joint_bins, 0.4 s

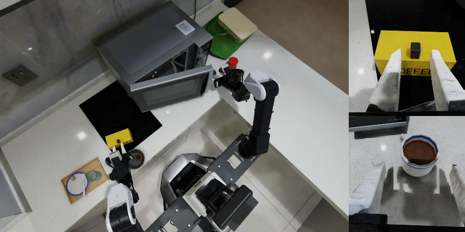R joints -27 129 -37 -62 11 -7, 431 -507 54, 85 -21 -48, -24 -97 0, 76. L joints -19 132 -32 -85 -1 -3, 451 184 93, 91 -33 -26, -34 -94 0, 33. Camera 164 69 926, 26 -23 -94, -66 -75 0

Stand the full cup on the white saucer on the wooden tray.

128 128 128 128 128 128 193 128 128 128 128 128 128 85
